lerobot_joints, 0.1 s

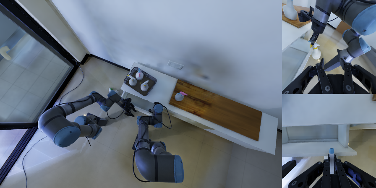R joints -70 -91 -142 -41 92 23, 350 -310 441, -5 0 -100, -5 -100 0, 14. L joints -103 -94 -138 -47 31 63, 260 -123 567, -26 -84 -48, -85 -4 53, 60. Camera 205 -219 1640, 24 10 -96, 37 -93 0
{"right_j1.pos": -69.7, "right_j2.pos": -90.5, "right_j3.pos": -142.1, "right_j4.pos": -40.8, "right_j5.pos": 92.4, "right_j6.pos": 22.7, "right_grip.pos": 17, "left_j1.pos": -102.6, "left_j2.pos": -93.7, "left_j3.pos": -138.4, "left_j4.pos": -46.6, "left_j5.pos": 31.0, "left_j6.pos": 62.7, "left_grip.pos": 69}

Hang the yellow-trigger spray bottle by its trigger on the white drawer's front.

{"right_j1.pos": -69.0, "right_j2.pos": -89.9, "right_j3.pos": -144.2, "right_j4.pos": -37.3, "right_j5.pos": 91.6, "right_j6.pos": 23.4, "right_grip.pos": 6, "left_j1.pos": -102.6, "left_j2.pos": -93.7, "left_j3.pos": -138.4, "left_j4.pos": -46.6, "left_j5.pos": 31.0, "left_j6.pos": 62.7, "left_grip.pos": 68}
